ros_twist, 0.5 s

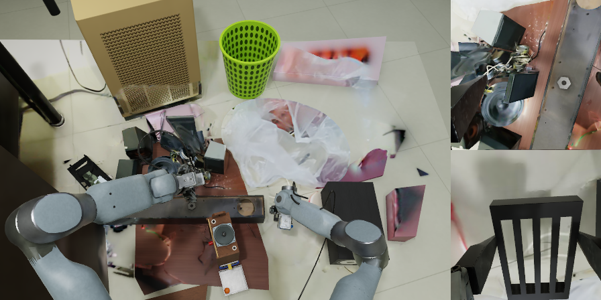R 536 -246 85, 17 -8 -98, 14 99 -5, 78. L 559 131 385, 43 -23 -87, -89 -28 -36, 96. Camera 74 -16 1528, 48 3 -88, 2 -100 -2

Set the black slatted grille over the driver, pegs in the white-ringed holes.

right_twist: {linear: {x: -0.050, y: 0.052, z: 0.082}, angular: {x: -0.07, y: -0.04, z: 0.09}}
right_gripper: {position: 0.062}
left_twist: {linear: {x: -0.001, y: 0.000, z: -0.001}, angular: {x: 0.00, y: 0.00, z: 0.00}}
left_gripper: {position: 0.097}
